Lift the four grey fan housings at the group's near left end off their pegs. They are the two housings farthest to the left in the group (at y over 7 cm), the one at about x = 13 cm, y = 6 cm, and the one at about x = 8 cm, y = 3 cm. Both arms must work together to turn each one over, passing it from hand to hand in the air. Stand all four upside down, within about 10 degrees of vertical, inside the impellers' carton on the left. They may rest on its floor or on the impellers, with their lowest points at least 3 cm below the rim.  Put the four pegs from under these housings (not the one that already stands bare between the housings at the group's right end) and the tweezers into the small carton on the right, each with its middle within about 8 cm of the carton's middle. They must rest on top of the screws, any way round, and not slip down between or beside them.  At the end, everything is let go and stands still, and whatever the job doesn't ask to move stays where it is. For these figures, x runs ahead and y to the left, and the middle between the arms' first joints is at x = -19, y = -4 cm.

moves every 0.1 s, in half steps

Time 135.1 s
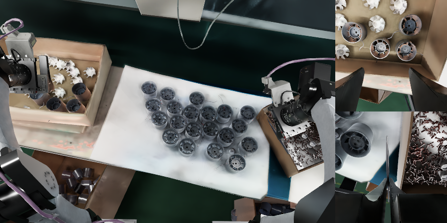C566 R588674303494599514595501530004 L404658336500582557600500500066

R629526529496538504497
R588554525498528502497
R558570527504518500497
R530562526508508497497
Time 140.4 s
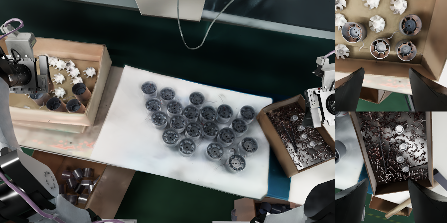C566 R606661310494594534599501515060 L404658336500582557600500500066

hold
hold
hold
hold
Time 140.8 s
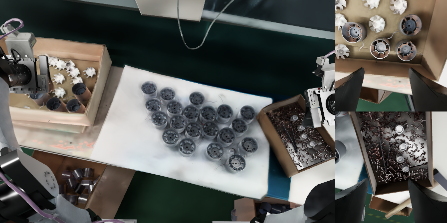C566 R606661310494594534599501515060 L404658336500582557600500500066

hold
hold
hold
hold
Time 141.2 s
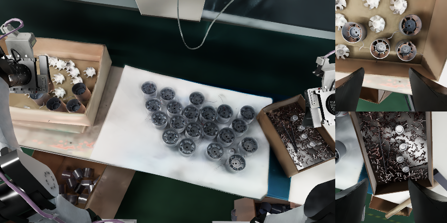C566 R606661310494594534599500515060 L404658336500582557600500500066

hold
hold
hold
hold
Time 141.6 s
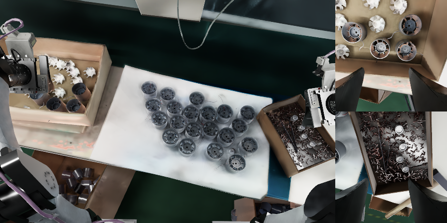C566 R607661311494594534599500515060 L404658336500582557600500500066

done
